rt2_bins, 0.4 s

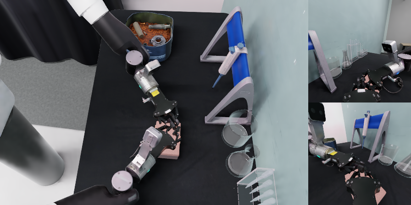R 558 69 68, 53 83 -16, 85 -53 1, 16. L 557 79 88, 63 -76 -17, -77 -64 1, 10. Camera 533 -286 888, -6 48 -88, 99 12 0

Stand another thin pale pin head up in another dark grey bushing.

0 125 124 134 128 128 128 145 122 158 131 174 163 103 198
